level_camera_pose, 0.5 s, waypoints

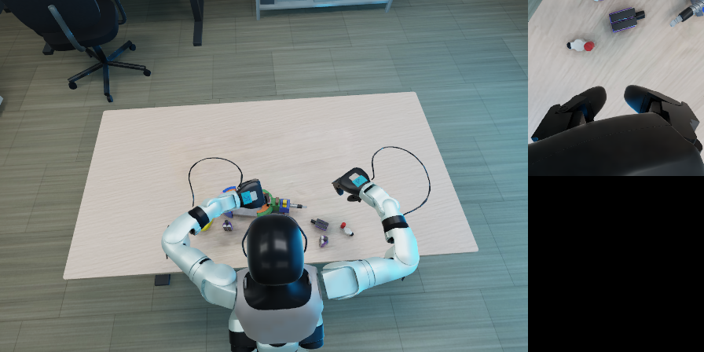R 254 931 424, -1 100 -1, -75 0 66, 20, tips -11 69 125, -10 95 123, -47 42 56. L -54 959 439, 1 88 48, 100 0 -3, 12, tips 9 71 124, 9 90 127, 46 40 54. Camera 1105, -2 88 47, 100 2 0
R564733356499600499425500566020t500500500i500500500m500500500 L486740360501588548600500497012t500500500i500500500m500500500

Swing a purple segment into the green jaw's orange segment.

R563733356499600499425500566025 L487744359504587550600498494000
